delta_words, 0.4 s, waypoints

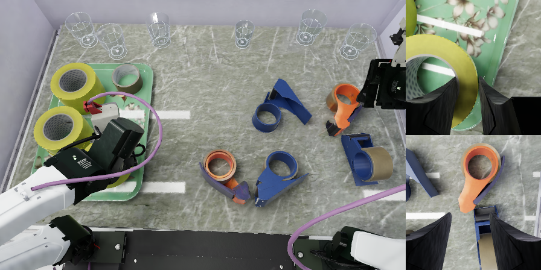R 389 547 337, 1 76 66, 100 1 -2, 50. L -219 657 236, -17 75 64, 97 2 23, 27. Camera 731, -1 92 40, 100 2 0

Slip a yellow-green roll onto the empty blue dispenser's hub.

R right 0 tipaway 0 close 1 L right 7 up 28 away 9 tipaway 2 cw 1 close 18
